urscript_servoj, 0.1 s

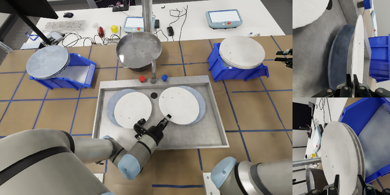R joints 36 -65 93 -103 -33 -19, 629 -639 218, 60 60 -53, -36 -39 -85, 31. L joints -127 -130 -136 61 87 -83, 379 -95 90, 69 -58 -43, 28 -34 90, 6. Camera 227 -10 687, 41 4 -91, -2 -100 -6
servoj([0.6216, -1.1425, 1.6182, -1.7976, -0.5736, -0.3253]) # right
rq_move(164) # right
servoj([-2.2155, -2.2730, -2.3808, 1.0580, 1.5215, -1.4512]) # left
rq_move(238) # left

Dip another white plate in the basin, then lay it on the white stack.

rq_move(165) # right
servoj([-2.2085, -2.2624, -2.3724, 1.0421, 1.5129, -1.4489]) # left
rq_move(255) # left
